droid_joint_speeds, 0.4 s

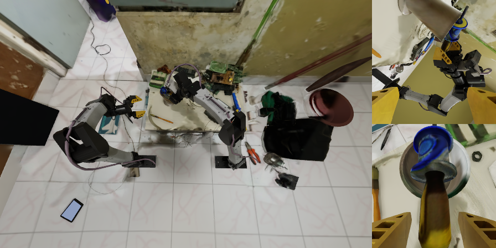R joints 39 128 116 -43 -13 -17, 422 77 328, 30 53 -79, 87 -50 -1, 51. L joints 21 101 66 -61 75 -29, 334 270 355, 33 -91 -26, 61 0 79, 74. Camera 64 -6 943, 26 0 -97, 1 -100 0

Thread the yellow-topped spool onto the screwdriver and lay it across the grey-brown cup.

[-0.04, -0.21, -0.07, -0.15, -0.03, -0.03, 0.45, 0.00, 0.00, 0.00, 0.00, 0.00, 0.00, 0.20]
